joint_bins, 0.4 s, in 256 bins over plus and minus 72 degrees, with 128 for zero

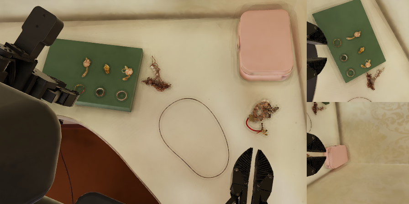R joints 73 -9 -6 -147 -9 -5 5, 257 -220 200, 95 16 -28, 16 -99 -2, 8. L joints -12 61 -35 -140 121 44 80, 279 169 117, 33 -9 -94, -24 -97 1, 26. Camera 68 -185 870, 31 22 -93, 38 -92 -9

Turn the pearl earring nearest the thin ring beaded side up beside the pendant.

128 128 128 128 128 128 128 18 126 133 123 125 126 124 124 66
